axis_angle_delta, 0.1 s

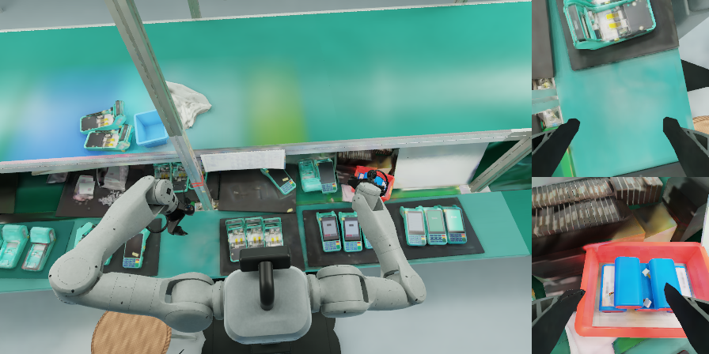R 487 -456 108, 63 -32 -71, -45 -89 0, 81. L 318 278 191, -5 -19 -98, -98 20 1, 82. Camera -132 -7 1327, 48 -2 -88, -7 -100 -2

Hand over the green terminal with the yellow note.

right position: 0.2 0.2 -0.1; rotation: 0.12 0.05 0.99 0.1; gripper: 8.2
left position: 0.0 0.0 0.0; rotation: 0.34 0.35 -0.87 0.2; gripper: 8.2
